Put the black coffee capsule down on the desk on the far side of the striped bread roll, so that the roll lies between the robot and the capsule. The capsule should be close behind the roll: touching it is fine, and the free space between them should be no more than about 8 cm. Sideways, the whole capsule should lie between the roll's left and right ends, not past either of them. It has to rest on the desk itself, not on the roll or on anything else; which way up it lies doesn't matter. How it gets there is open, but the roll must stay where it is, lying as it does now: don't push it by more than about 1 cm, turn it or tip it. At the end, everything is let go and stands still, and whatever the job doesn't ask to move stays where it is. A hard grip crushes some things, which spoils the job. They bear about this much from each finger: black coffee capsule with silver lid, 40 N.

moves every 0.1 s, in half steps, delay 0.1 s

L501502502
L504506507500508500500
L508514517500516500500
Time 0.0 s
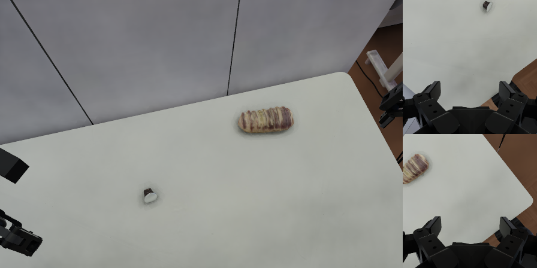C565 R591629305498600498588500452085 L431628263499600497590499456085

L515524529500526500500
L520536539500538500500
L527550551501550498500
L533560559501560498500
L539572567499570498500
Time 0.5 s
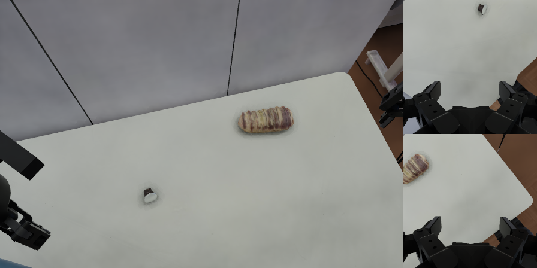C565 R591629305498600498588500452085 L433632268499600498582499443085

L545582571499578498500
L552590575499586498500
L556598574499592498500
L561606573501598498500
L566612570501602498500
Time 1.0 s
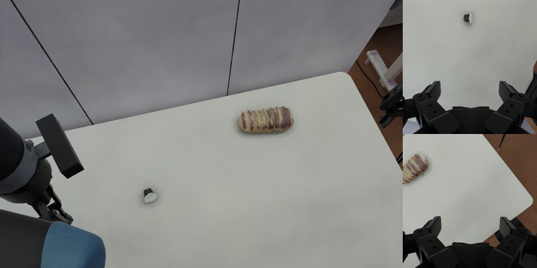C565 R591629305498600498588500452085 L440643279500600498552498415085

L567618566501606498500
L568622561501608498500
L570624555500608500500
L570624548500608500500
L569624542500606500500
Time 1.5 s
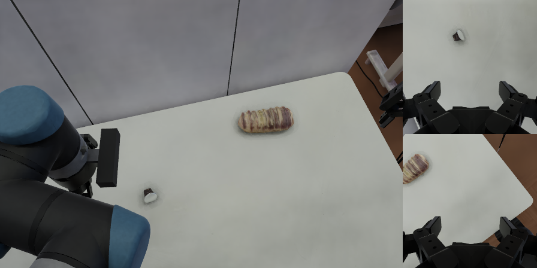C565 R591629305498600498588500452085 L450660290500600499500499400085

L565620535500604500500
L563618528500600500500
L559612521500596500500
L554606515500590500500
L549598510500584500500
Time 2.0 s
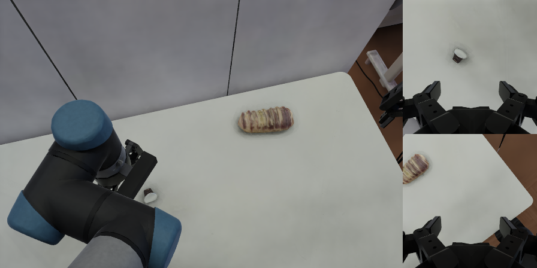C565 R591629305498600498588500452085 L460677296500600500449500414085

L543588504500576500500
L537578500498566499500
L530566498498556499500
L524554496498544499500
L516540496500532500500
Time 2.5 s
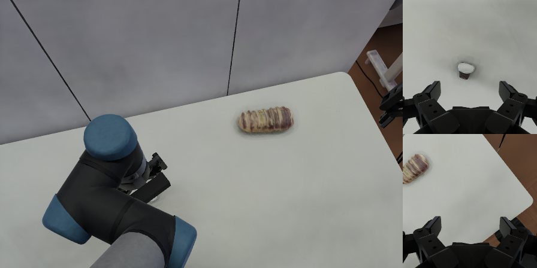C565 R591629305498600498588500452085 L466689297500600500421500439085

L510526494499520502500
L505516495499512502500
L502510494498506501500
L500508494
L499506496
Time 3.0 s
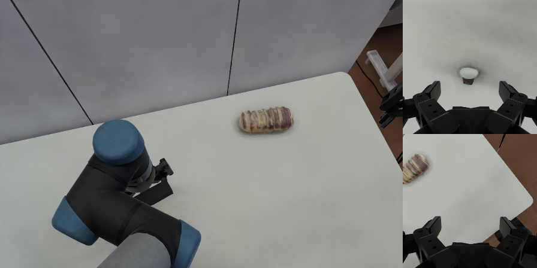C565 R591629305498600498588500452085 L468693297500600500414500448085

L499506496
L499504496
hold
hold
hold
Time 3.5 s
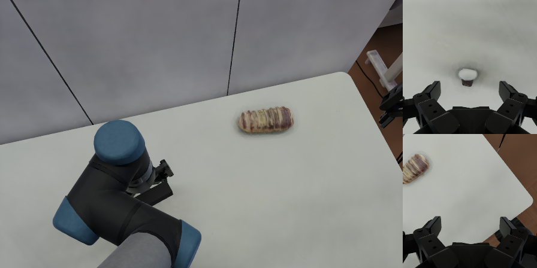C565 R591629305498600498588500452085 L468694297500600499414499449085

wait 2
L499498502511504505500
L499498504520506510500
L501508504529510514495
L504520507534510518495
L504530507538512519489
L506536510540512520489
L504540507531510515488
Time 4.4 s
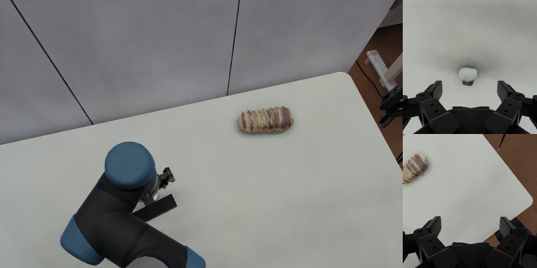C565 R591629305498600498588500452085 L468696297493599513412500453080

L503542505522506510489
L501538502513504506493
L501536502506502502494
L499528502
L499522502
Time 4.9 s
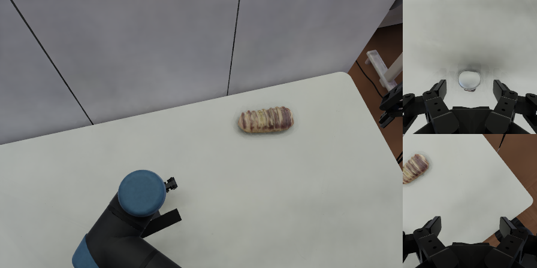C565 R591629305498600498588500452085 L469702297488596524410500456068

L499514502
L499508502
L499504502502500501460
L499502502502500501460
L499500502502500501460
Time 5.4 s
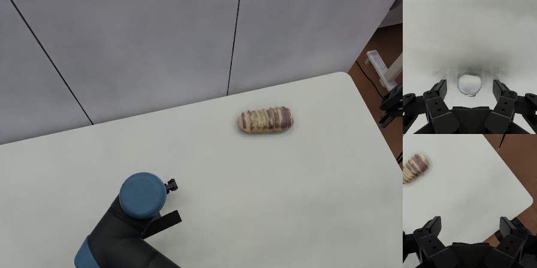C565 R591629305498600498588500452085 L469705297488596524410500456067

hold
L499498502500500500460
L500498500500500500463
L500500500500500500466
L500500500500500500467
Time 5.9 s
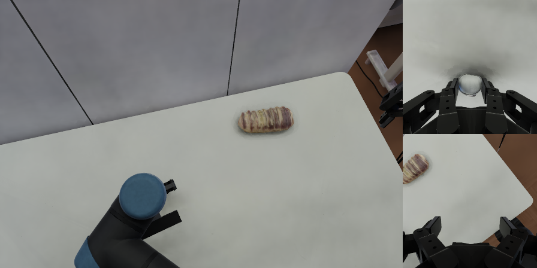C565 R591629305498600498588500452085 L469705298488596525410500456033

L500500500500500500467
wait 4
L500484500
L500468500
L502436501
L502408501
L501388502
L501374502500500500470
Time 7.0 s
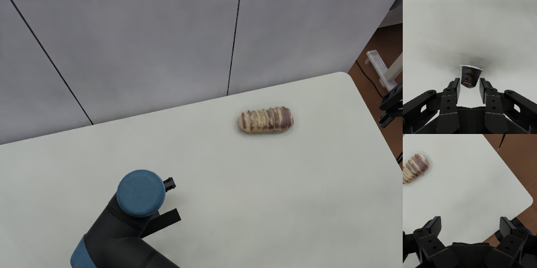C565 R591629305498600498588500452085 L469699297488596525410500456027

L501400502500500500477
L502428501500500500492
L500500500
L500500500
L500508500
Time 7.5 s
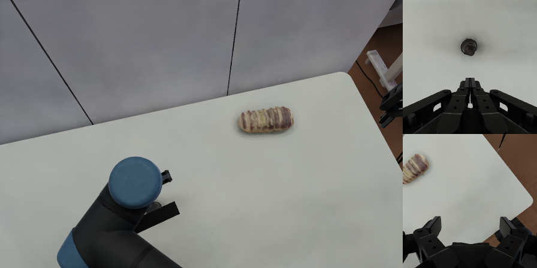C565 R591629305498600498588500452085 L469687297488596524410499456001

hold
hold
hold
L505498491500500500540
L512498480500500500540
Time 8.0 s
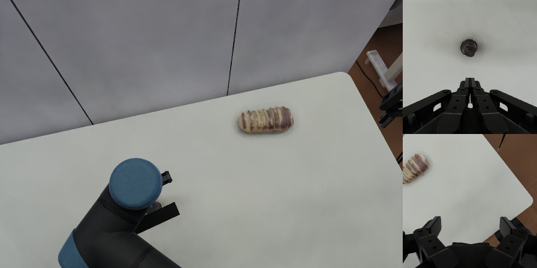C565 R591629305498600498588500452085 L469688297488596524410500456001

L516502471500500500540
L518504464500500500540
L518514464500500500540
L515522467500500500532
L513532475500500500521
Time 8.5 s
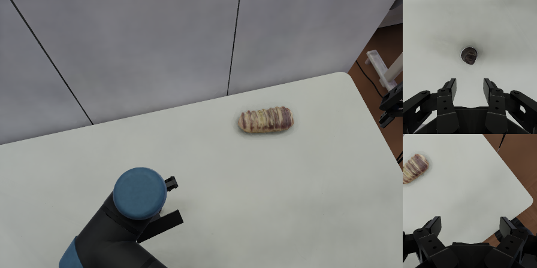C565 R591629305498600498588500452085 L471688293488596524410500456041

L509538482500500500521
L507532490500500500508
L504534493
L503534497
L501530496
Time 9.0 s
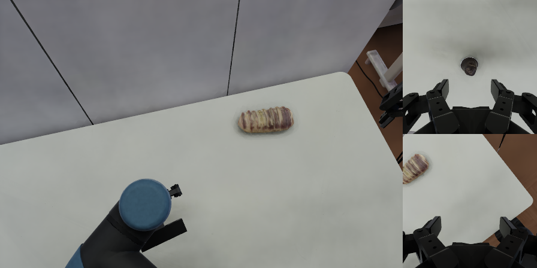C565 R591629305498600498588500452085 L472693291488596524410500456062

L501530498
L501530498
L501530498
L500526500
L500524500
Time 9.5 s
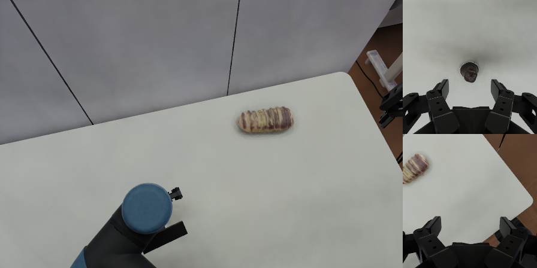C565 R591629305498600498588500452085 L472697290488596524410500456062

L500522500
L500522500
L500520500
L500520500
L500516500
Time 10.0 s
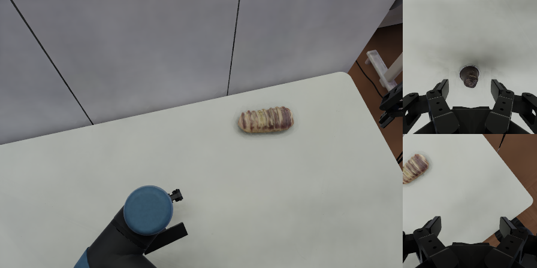C565 R591629305498600498588500452085 L472701290488596524410500456062

L500514500
L500512500
L500512500
L500512500
L500512500
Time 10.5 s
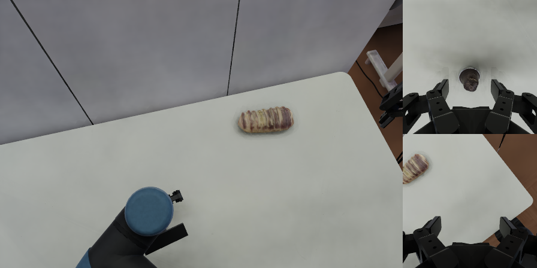C565 R591629305498600498588500452085 L472703290488596524410500456062

L500510500
L500510500
L500510500
L500510500
L500508500
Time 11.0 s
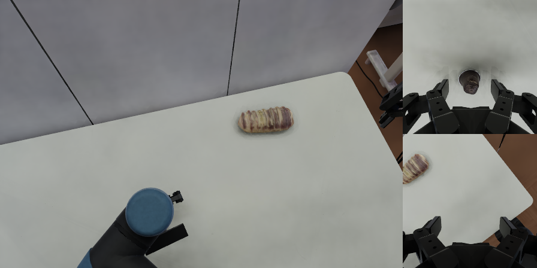C565 R591629305498600498588500452085 L472704290488596524410500456062

L500506500
hold
L500502500500498500460
L500502500500498500460
L500500500500500500460
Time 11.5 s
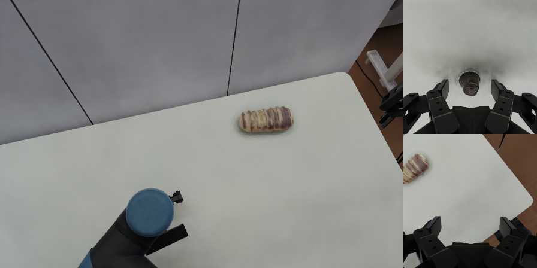C565 R591629305498600498588500452085 L472705290488596524410500456062

hold
L500500500500500500460
L500500500500500500468
L500500500500500500476
L500500500500500500477
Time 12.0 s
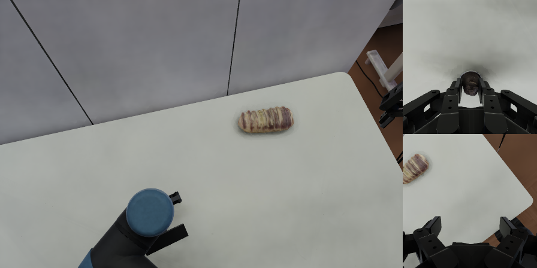C565 R591629305498600498588500452085 L472705290488596524410500456023

L500500500500500500477
L499494498500500500479
L499496498500500500479
L499496498500500500479
L501496498
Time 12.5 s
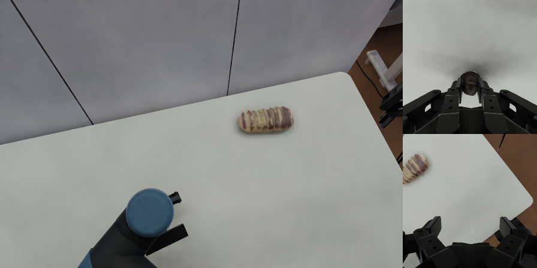C565 R591629305498600498588500452085 L472704290488596524410500456021

hold
hold
hold
L500492500
L500488500
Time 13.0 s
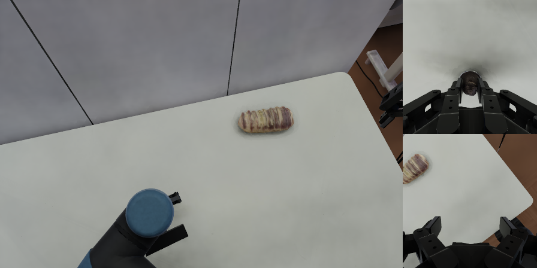C565 R591629305498600498588500452085 L472704290488596524410500456021

L500488500
L499490502
L501494502
L501496502
hold
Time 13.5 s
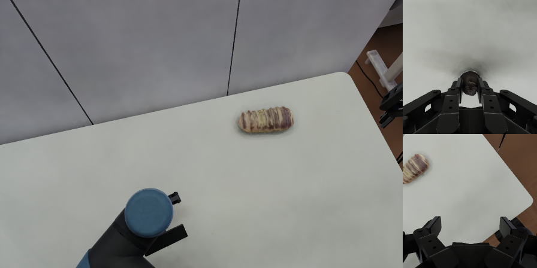C565 R591629305498600498588500452085 L472703290488596524410500456021

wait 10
L499486502
L499470502
L505442518
L509418534
L513422541
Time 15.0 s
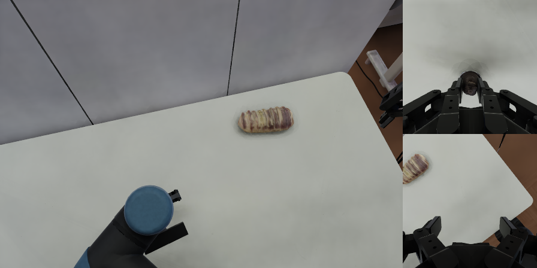C565 R591629305498600498588500452085 L472699291488596524410500456021

L514434546500502500490
L517452544
L517464542500504500490
L517470542
L518474540500506500490
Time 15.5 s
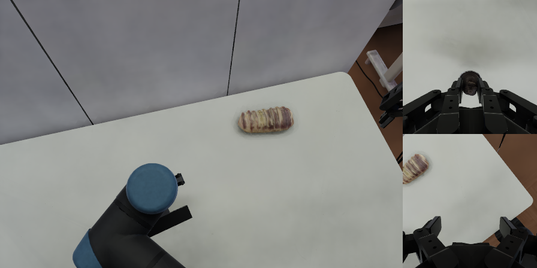C565 R591629305498600498588500452085 L475690297488596525410500457021

L518478540
L516482533
L518486532
L519490534500504500490
L521492535
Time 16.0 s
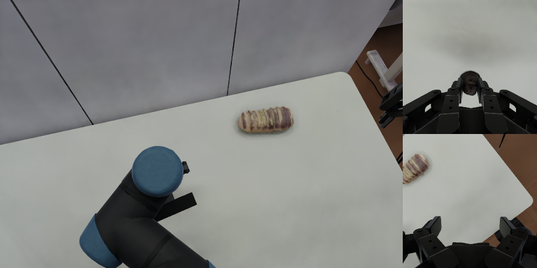C565 R591629305498600498588500452085 L477687303488596525409500459021

L523492538498504499490
L524492540
L524492540498504499490
L524492540500506500490
L519494534
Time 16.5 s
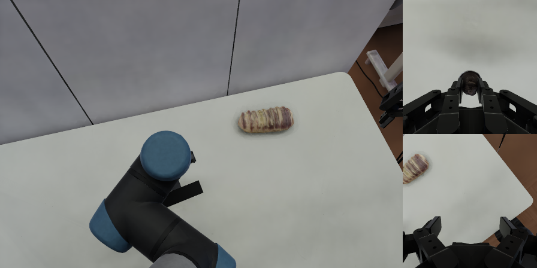C565 R591629305498600498588500452085 L481685309489596525408500460021

L522496533
L522496533
L525496536498504499490
L527496537
L527498539498504499490
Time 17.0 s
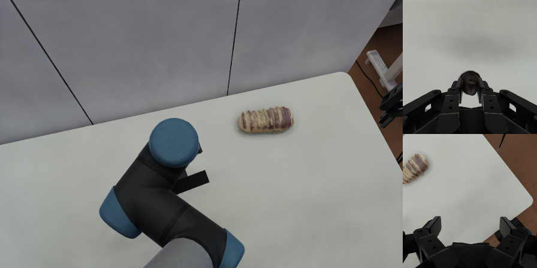C565 R591629305498600498588500452085 L484684314490596526407500462021

L529498539498504499490
L529498539499504502490
L524498534
L524498532499504502490
L526500532
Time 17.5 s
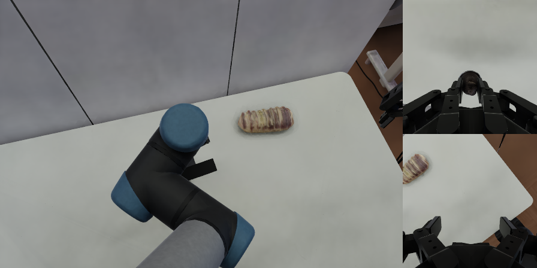C565 R591629305498600498588500452085 L488684320490596526407500464021

L528500533500506500490
L530500535
L532500536
L533500536498506499490
L533500536
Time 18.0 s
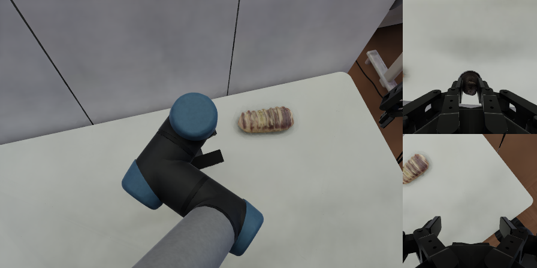C565 R591629305498600498588500452085 L492683326491596526406500466021

L529500531
L529500529
L529500529500504500490
L533502532
L535502532500506500490
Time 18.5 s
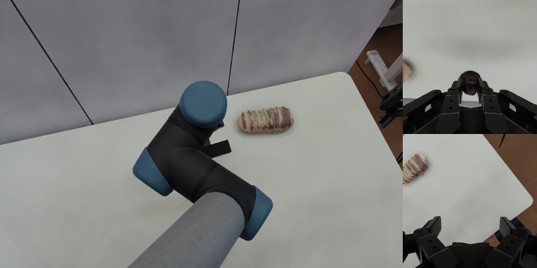C565 R591629305498600498588500452085 L496683331491596526405500468021

L534502534
L536502535
L536502535498506501490
L530502527
L532502528
